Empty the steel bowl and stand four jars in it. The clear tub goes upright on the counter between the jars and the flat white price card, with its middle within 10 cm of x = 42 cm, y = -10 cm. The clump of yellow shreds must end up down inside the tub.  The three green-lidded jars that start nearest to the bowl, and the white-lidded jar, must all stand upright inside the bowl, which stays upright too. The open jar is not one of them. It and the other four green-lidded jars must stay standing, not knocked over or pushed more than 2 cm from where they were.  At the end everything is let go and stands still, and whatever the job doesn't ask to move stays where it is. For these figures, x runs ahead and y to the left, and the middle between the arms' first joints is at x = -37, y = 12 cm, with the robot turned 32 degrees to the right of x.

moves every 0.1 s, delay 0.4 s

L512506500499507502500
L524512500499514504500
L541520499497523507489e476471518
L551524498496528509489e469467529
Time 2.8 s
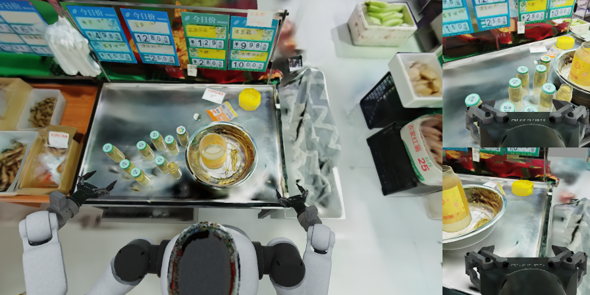C567 R580774320480554582597499525102e569739174 L381738325533557575591503458102e380709183

L556525497496531510484
L556522497496532509490
L555518497496532509486
L553516497496532510491
L552512496501531511486
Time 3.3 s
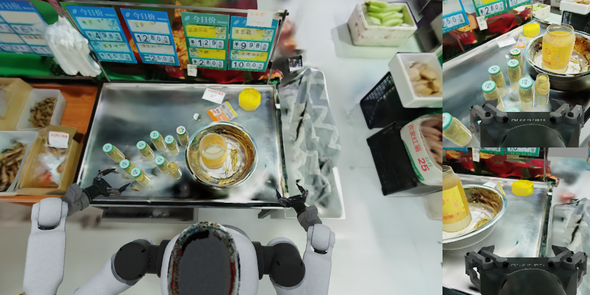C567 R580774320480554582597499525102e569739174 L399746326550565558570510429092e370699193

L553509496506531511490
L554506494507531512485
L554503493507532512490
L548500494507532511486
L543500495507531511490
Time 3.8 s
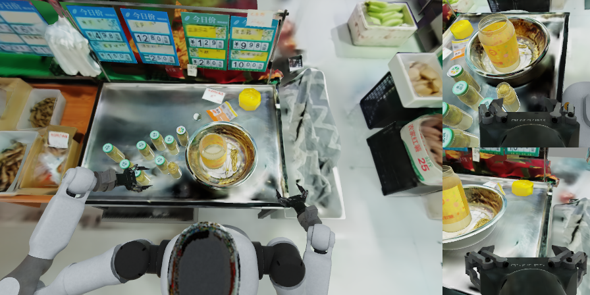C567 R580774320480554582597499525102e569739174 L426754325559577524518517403073e355692222

L541502499508530512486
L541504500508531512490
L545509503511529512490
L548513508514526513494
L555520508517524514500e549477582
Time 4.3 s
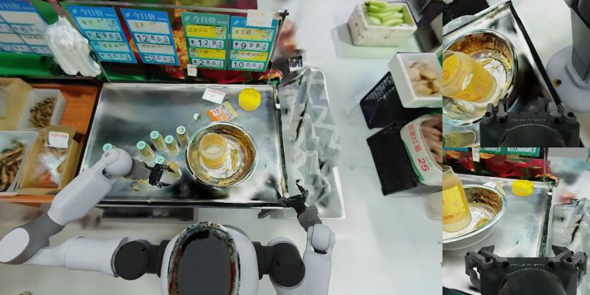C567 R580774320480554582597499525102e569739174 L448756323551586504465525410054e351689252

L560525510520523514500e564476583
L559530511520521513500
L560533513519520512500
L557538516518518512500
L556539519517517512500
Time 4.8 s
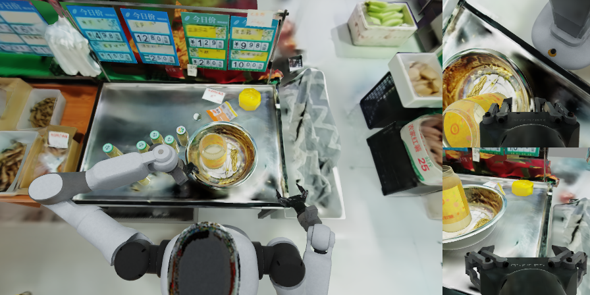C567 R580774320480554582597499525102e569739174 L475763328527596508419527448041e370681298

L552539520515515511500
L549537522514514510500
L534528518511510508500
L522519514508506506500
L509509509504502503500
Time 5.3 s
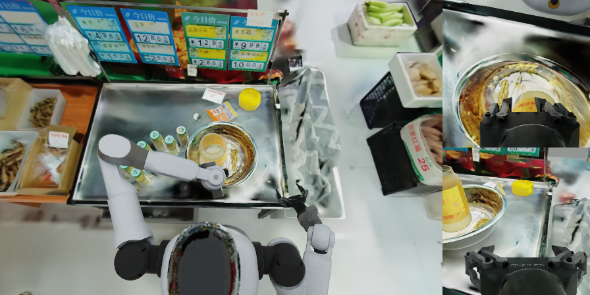C567 R580774320480554582597499525102e569739174 L505781337513593534402518488041e412678328

L502504503e502507501
L498501502e496505500
hold
hold
hold
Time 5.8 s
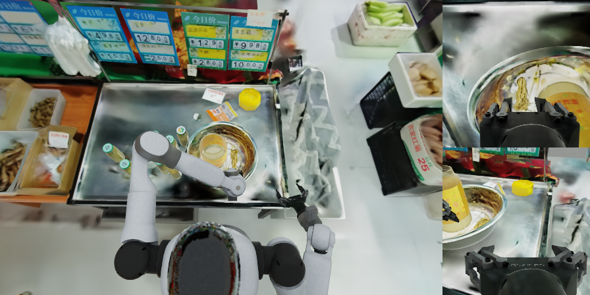C567 R580774320480554582597499525102e569739174 L519791343509589545400508504041e438681333

L502514508
L504529515
L504546523
L505554528
L503548526e507534498
L501537521e506527498
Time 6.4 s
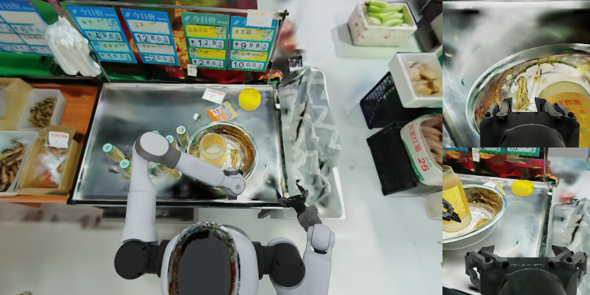C567 R580774320480554582597499525102e569739174 L519794345509589545400509504041e437684333

L502526515
L501521513
L501512507501500500460
L500505503501500500460
L500502499500500500471
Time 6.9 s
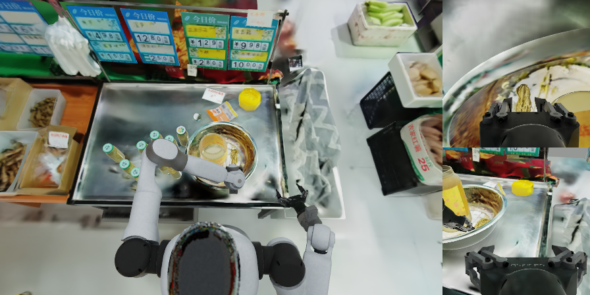C567 R580774320480554582597499525102e569739174 L522816356509589545400508503041e441698333

L500502500500500500487
L500502500500500500487
L500501500500500500487e503497500
Le503496500
hold
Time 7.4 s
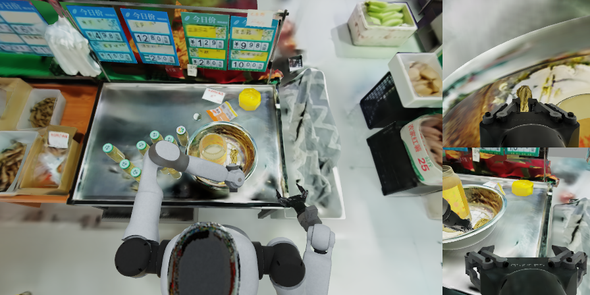C567 R580774320480554582597499525102e569739174 L522820358509589545400508503014e442701332

hold
L499486497
L499471495
L502454495500501499490
L503447493499501498490
L507439490493504489490
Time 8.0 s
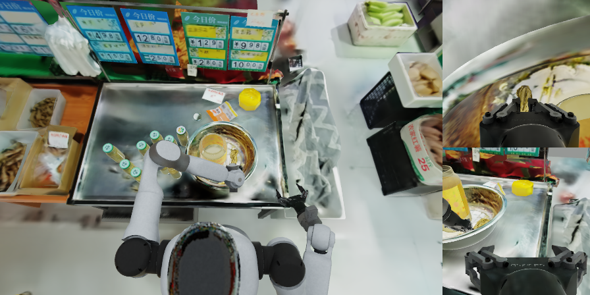C567 R580774320480554582597499525102e569739174 L522820358509589545400508503014e442699332

L512434488488507481490
L507429494485507478490
L507428492484508477490
L498428502484496491490e467469487
L492430507483486506490e506459496
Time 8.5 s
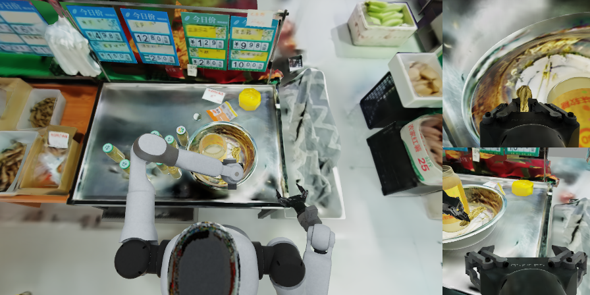C567 R580774320480554582597499525102e569739174 L523800354515590540401514505014e434688333

L493425516486485509490
L485429523488485509490
L477434522486484510490
L475435519484483510490
L480456515482479504490e511471493
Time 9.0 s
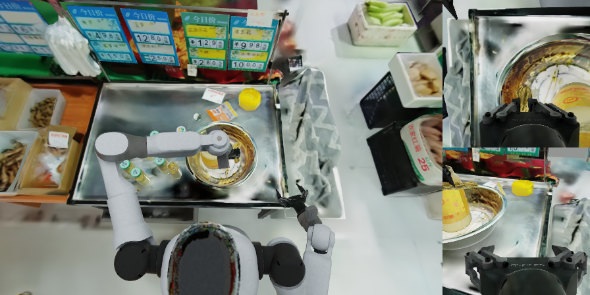C567 R580774320480554582597499525102e569739174 L521762352532594511406533491014e411672327

L489475510482477498490e502481493
L488491507481476496490
L491494504480476494490
L493496503483479494490e487503498
L496497502486483494490e490497496
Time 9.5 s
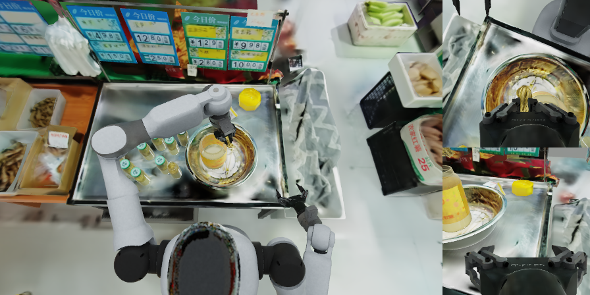C567 R580774320480554582597499525102e569739174 L511735357519597487411512456014e417658325

L496497503492490497490
L496498503496494499490
L500498500498497499490
Le500494498
Le502493498
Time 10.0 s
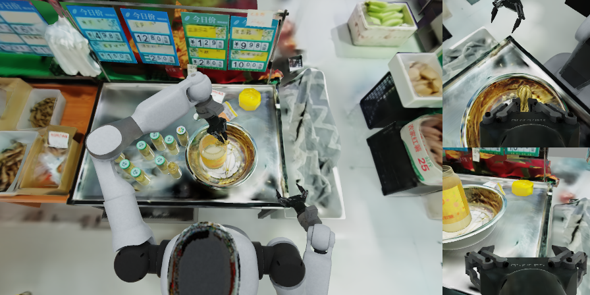C567 R580774320480554582597499525102e569739174 L507733357536588469433501426014e412659324

L500498499
L502497499
hold
hold
hold
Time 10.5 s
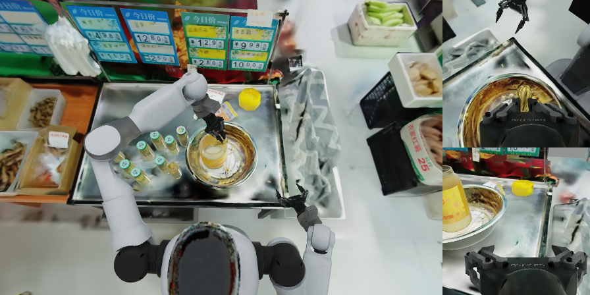C567 R580774320480554582597499525102e569739174 L506733358539586468436500423014e411659323

hold
L496514504
L491529508
L485546511
L482552513e500515505
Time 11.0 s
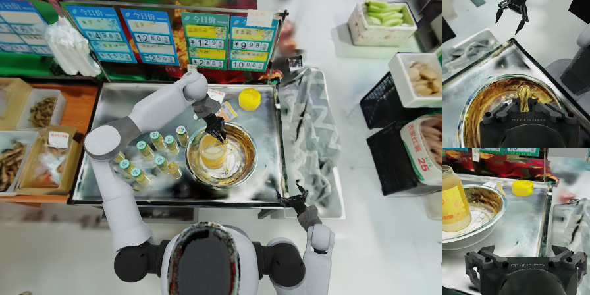C567 R580774320480554582597499525102e569739174 L507732358538587468436500423014e411658323

L483553513500500501490e503513505
L483551513
L487549510502500503490
L488549509503499504490
L497544501505500507490
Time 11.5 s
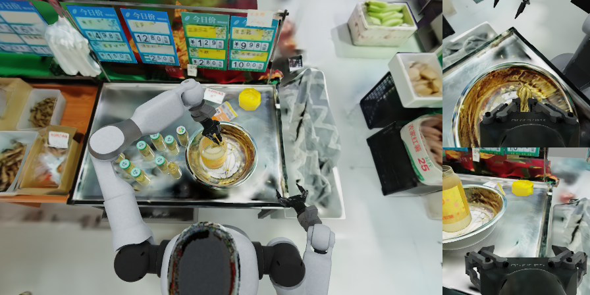C567 R580774320480554582597499525102e569739174 L502747362539586468435501424014e410664325

L502542495507500510490
L507540490507501509490
L505541489505502507490
L502540492503501505490
L501538494502500504490
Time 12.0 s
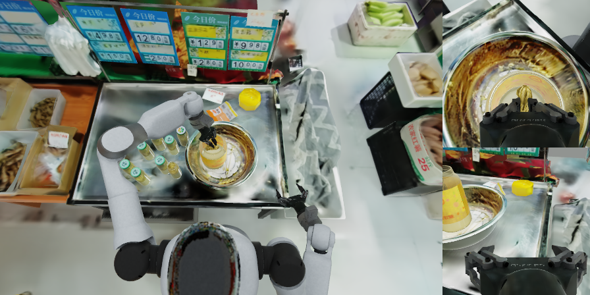C567 R580774320480554582597499525102e569739174 L497774367532592475437501423014e414671328

L499532497502500504490
L499527498502500503490
L500515500501500502515
L498506500500500501515
L499501501500500500512e497505500
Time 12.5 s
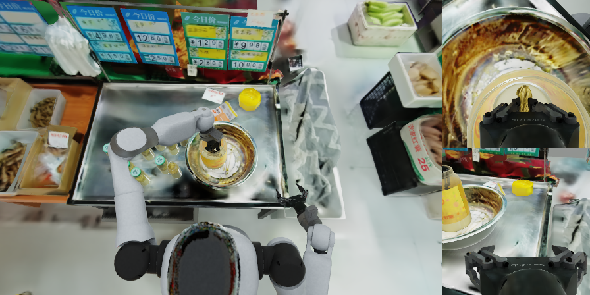C567 R580774320480554582597499525102e569739174 L499791365523596482436501423014e420675330

Le496505500
hold
L499501499
hold
hold
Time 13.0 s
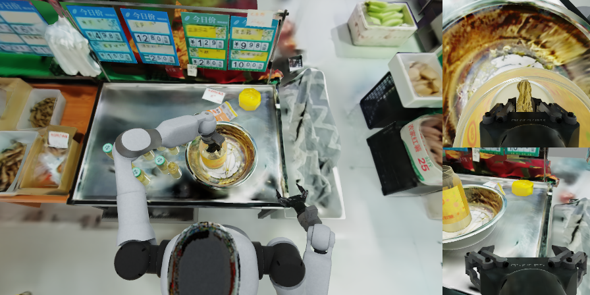C567 R580774320480554582597499525102e569739174 L499797364520597484435500424027e422678331

L497487502
L495472504
L494456508
L494450508
L492447509
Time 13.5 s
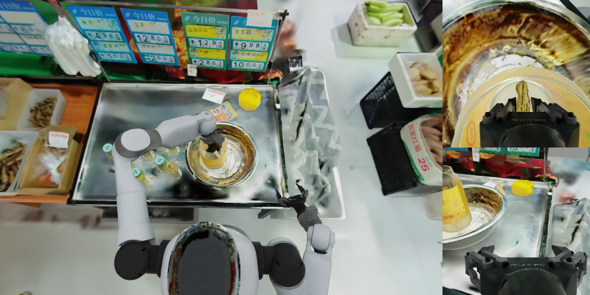C567 R580774320480554582597499525102e569739174 L499797364520597483436500423027e421677331

L492445509501500500500
L492442508503500502506
L492441505504501503506
L486457490502498502508
L479474478501494501505
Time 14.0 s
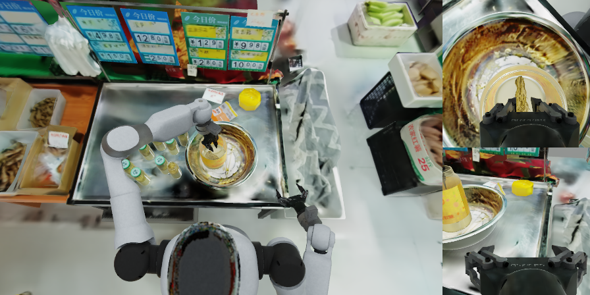C567 R580774320480554582597499525102e569739174 L494775368519597483436499423027e416667327

L478492472500494501505
L484498473500496500500
L492501482
L497500492
L501499499
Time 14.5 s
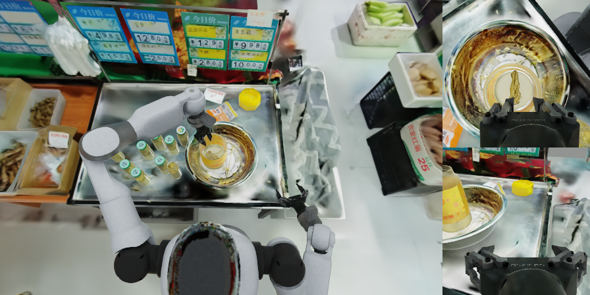C567 R580774320480554582597499525102e569739174 L487755366517598488440500420035e409654321

hold
hold
L503511498
L505523497
L504530494499501501493
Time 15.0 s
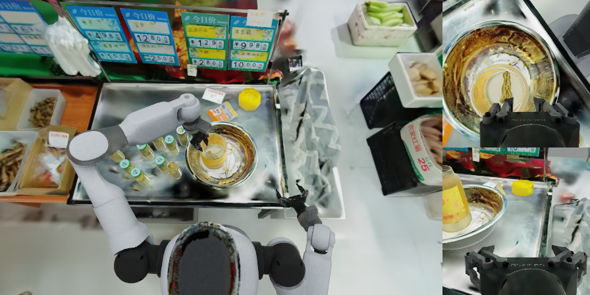C567 R580774320480554582597499525102e569739174 L483754359517598488443500418038e403653317

L503528495499501501493
L502515498500500500464
L499506499500500500468
L499501500500500500479
hold
L500501500
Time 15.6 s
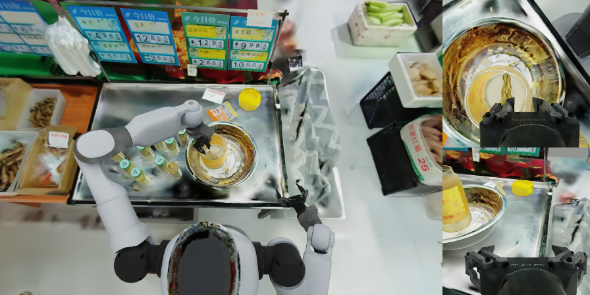C567 R580774320480554582597499525102e569739174 L486764358517598488443500418027e404656320

L500501501
L500490500
L500479500
L501463502
L502454502
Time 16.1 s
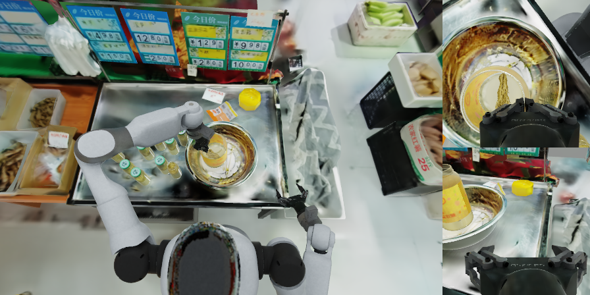C567 R580774320480554582597499525102e569739174 L486765358517598488443500418003e404657320

L502460503
L502469503
L500485501e504487494
L501493502e504490496
L499499502
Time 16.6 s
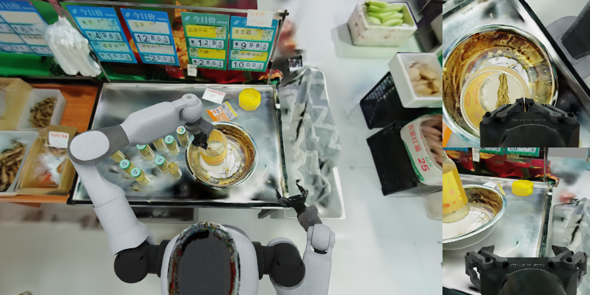C567 R580774320480554582597499525102e569739174 L485751358517598488442499418003e404651317

hold
hold
hold
L499484502
L498469503
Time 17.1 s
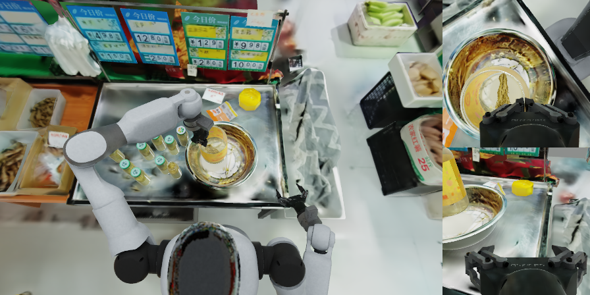C567 R580774320480554582597499525102e569739174 L485745358517598488443500418003e404646315

L488452515501495500498
L477445524501490500498e498476482
L464451535501482499498e493478481
L455462541501477500498
L448474541500471500498
L447477540501467500498
L444480539501468500498e494490487
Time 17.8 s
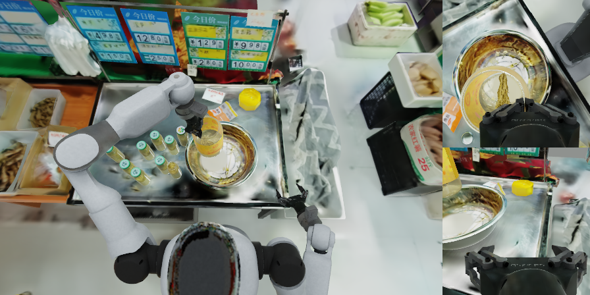C567 R580774320480554582597499525102e569739174 L479726364518598489450499413003e403640310

L443483539500470500498e501489491
L445490541501468501498
L452495539501466500498
L464508538500473500498
L471520540500479500498e517510519
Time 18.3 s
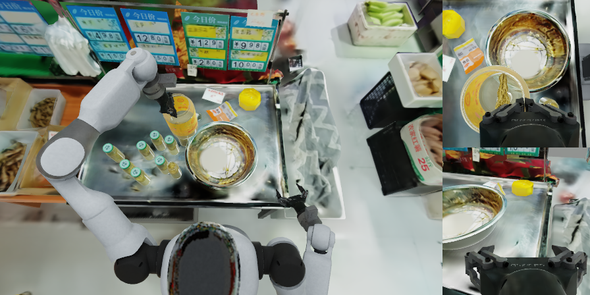C567 R580774320480554582597499525102e569739174 L453714382521598499500499400003e399636304

L487540541500490500498e526518529
L497551542500499501498
L507562537499502501498
L510562535500502500498
L509562525
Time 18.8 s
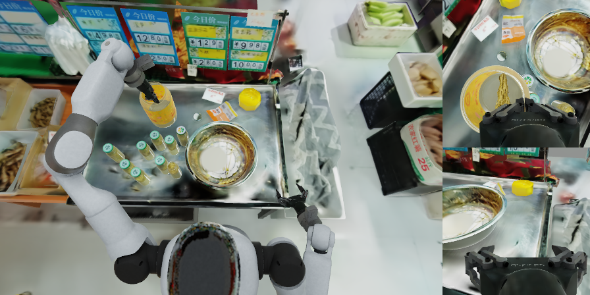C567 R580774320480554582597499525102e569739174 L434717402519598509544500410003e402639308

L504565516
L501553506
L501540501e505518507
L502525501e505509504
L499521499
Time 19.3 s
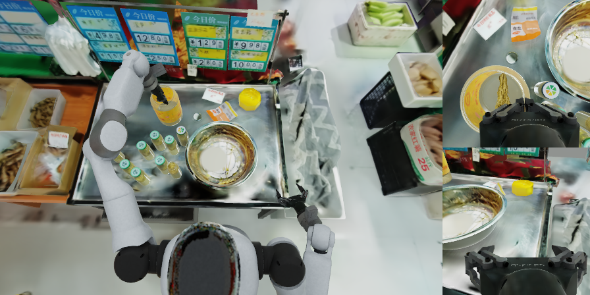C567 R580774320480554582597499525102e569739174 L437748418519598509542500409003e413658324

L499513498499501501538
L500506498499501500538
L500501500500500500531
L499502499500500500512
L500503498
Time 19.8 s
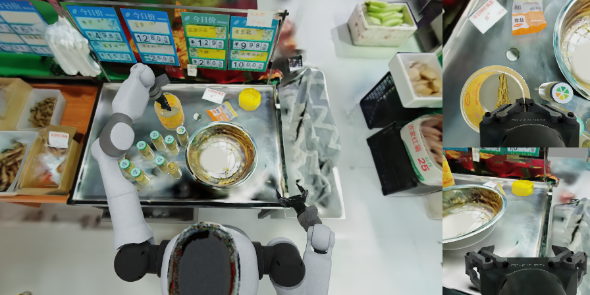C567 R580774320480554582597499525102e569739174 L437764419519598509543500410003e415666327

L500502499
hold
hold
L497486498
L494470496
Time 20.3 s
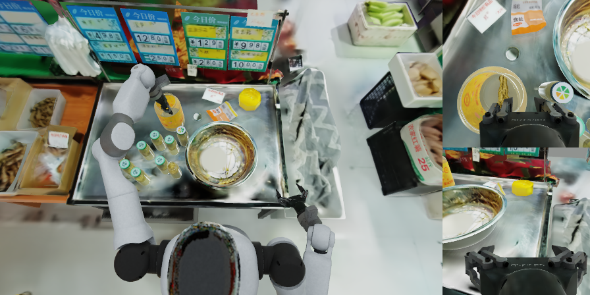C567 R580774320480554582597499525102e569739174 L437765419519598509542500409040e414666327

L487463493502505498508
L483468487504511496508
L477488472507513497527
L477502461511514499523
L477523450507507499531
L477537447502499499520
L471546454495495496512
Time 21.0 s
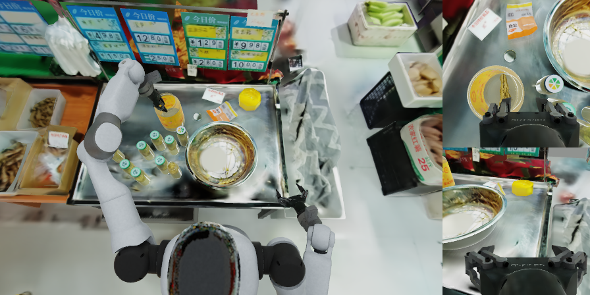C567 R580774320480554582597499525102e569739174 L431752415523597512533504406049e406658320

L468545463490495493500
L471536478491496494500
L476525488495496496500
L490510497498498498500
L496503499
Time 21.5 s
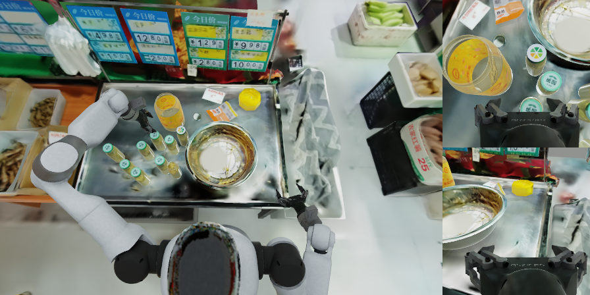C567 R580774320480554582597499525102e569739174 L419762397526595519529511405084e383652303

Le498503499
Le497503498
hold
L498501500
hold
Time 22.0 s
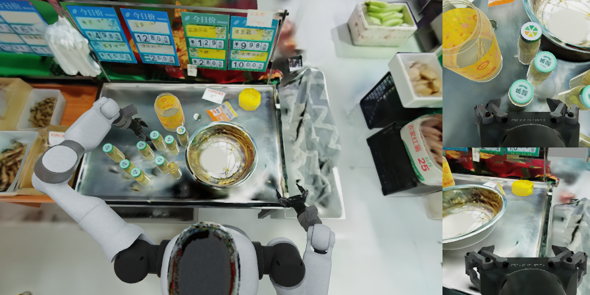C567 R580774320480554582597499525102e569739174 L410773390532594511534500406084e379659303

hold
hold
hold
L502515501
L505531503
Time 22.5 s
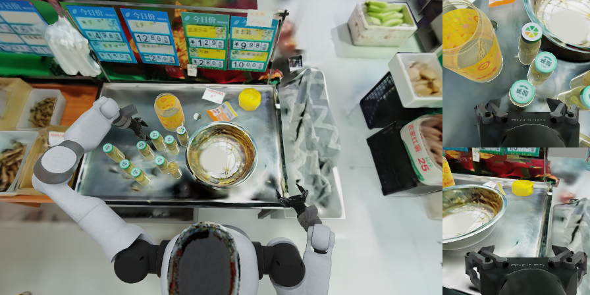C567 R580774320480554582597499525102e569739174 L410773390532594511534500406084e379660303

L507543501500500500494
L508543503500500500494
L507535502500500500492
L506526503500500500495
L503512503500500500460
L501504502500500500460
